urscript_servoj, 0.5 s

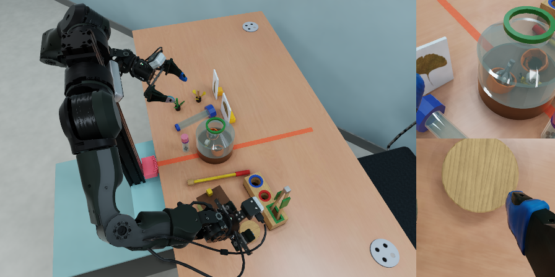R joints 3 59 -26 74 56 14 -26, 293 -327 96, 54 13 -83, 24 -97 0, 50. L joints 47 -31 -10 120 -20 -26 -2, 211 130 218, 77 -56 -31, -59 -81 0, 92. Camera 122 -561 922, 15 55 -82, 96 -27 0
servoj([0.0571, 1.0321, -0.4493, 1.2829, 0.9748, 0.2448, -0.4466]) # right
rq_move(118) # right
servoj([0.8253, -0.5480, -0.1744, 2.0917, -0.3501, -0.4560, -0.0336]) # left
rq_move(0) # left

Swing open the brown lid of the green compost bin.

servoj([-0.6291, 1.2914, -0.1958, 1.7667, 1.1073, -0.0356, 0.0431]) # right
rq_move(133) # right
